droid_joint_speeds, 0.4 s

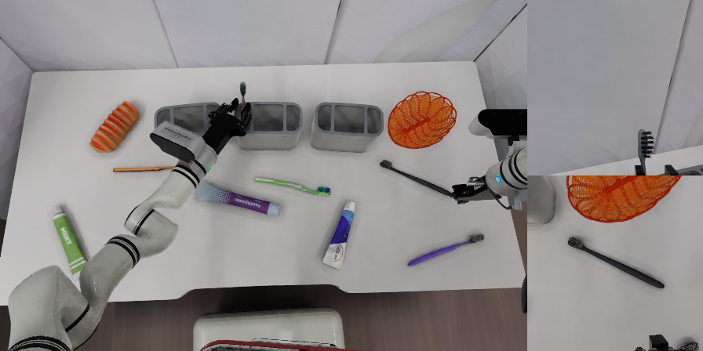R joints 33 96 -66 -71 -153 -110 173, 331 -396 127, 0 0 -100, -1 -100 0, 0. L joints -33 -116 129 35 147 -29 -199, 546 62 131, 84 -50 -22, -47 -87 18, 25. Camera 151 21 877, 30 -1 -95, -2 -100 1

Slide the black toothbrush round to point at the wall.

[0.00, 0.00, 0.00, 0.00, 0.00, 0.00, 0.00, 1.00, 0.13, 0.06, -0.02, 0.25, 0.00, 0.12, 0.08, 0.57]
